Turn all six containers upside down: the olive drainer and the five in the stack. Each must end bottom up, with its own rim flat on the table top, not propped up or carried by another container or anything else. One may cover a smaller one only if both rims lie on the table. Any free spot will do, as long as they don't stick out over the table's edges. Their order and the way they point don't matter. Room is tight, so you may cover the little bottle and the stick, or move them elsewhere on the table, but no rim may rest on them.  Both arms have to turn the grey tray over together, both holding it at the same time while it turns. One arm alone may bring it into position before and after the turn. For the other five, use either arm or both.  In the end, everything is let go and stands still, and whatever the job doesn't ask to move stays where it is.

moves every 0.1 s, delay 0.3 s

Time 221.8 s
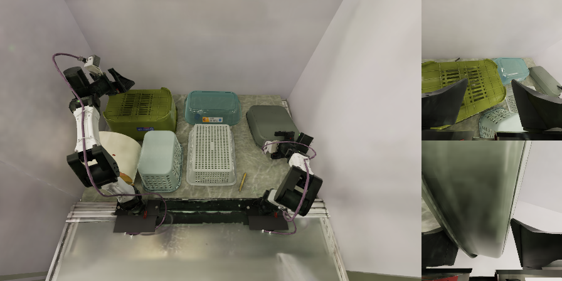C558 R601712388478558578501420560090 L410648421539518590586458471089

R492518496487501504500
R492518496488501504500
R492518494488502504500
R493518491488502504500
R493518490488502504500
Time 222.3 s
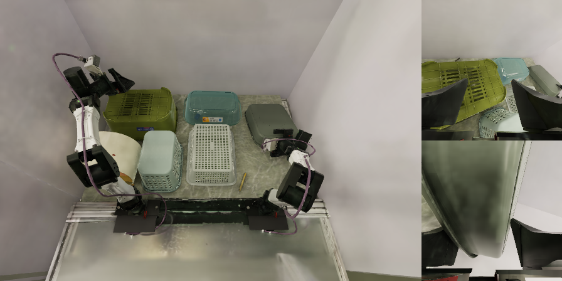C558 R600711391476559577499420560090 L410648421539518590586458471089

R494518489488503504500
R494518489488503504500
R494518489488503504500
R494518488488503504500
R494518488488503504500
R494518488488503504500
R494518488488503505500
R494518488488503504500
R495518488488503505500
R495518488488502505500
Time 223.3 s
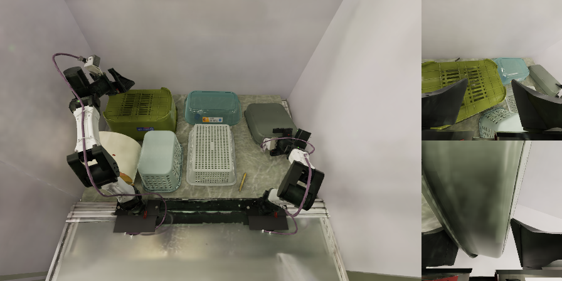C558 R599711392476559577499420560090 L410648421539518590586458471089

R495518488488502505500
R495518487488502505500
R495518486488502504500
R495519486488503504500
R495519486488502504500
